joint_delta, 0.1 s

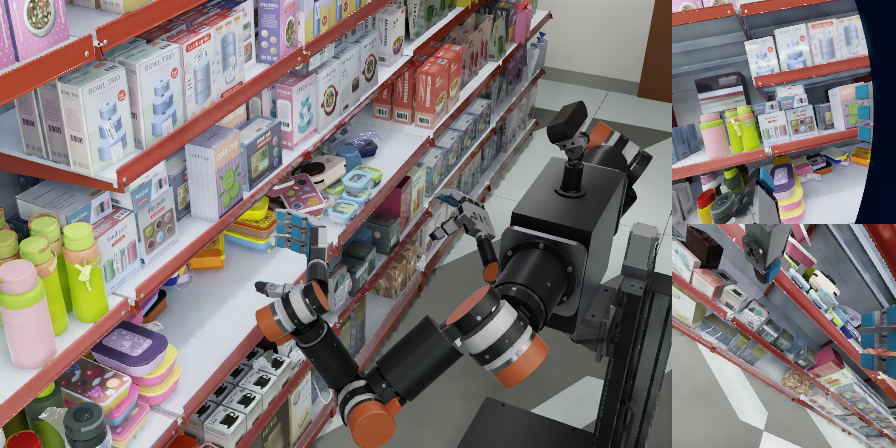R joints 115 -87 20 36 -64 -105 -14, 566 -491 -278, 69 14 -71, -15 99 5, 141, tips -102 -34 150, -164 -200 127, -135 -219 125, -105 -237 123. L joints -129 -53 -117 100 -101 -100 -57, 607 459 128, 92 39 0, 37 -87 32, 145, tips -104 35 147, -157 205 127, -127 222 126, -95 234 127. Torso joints 490. Base. Head 0 30. Camera -322 1850 1256, 41 -75 -52, -88 -48 0

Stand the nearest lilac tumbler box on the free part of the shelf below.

L500500500500500500500499t500500500i500500500m500500500r500500500 B507493496
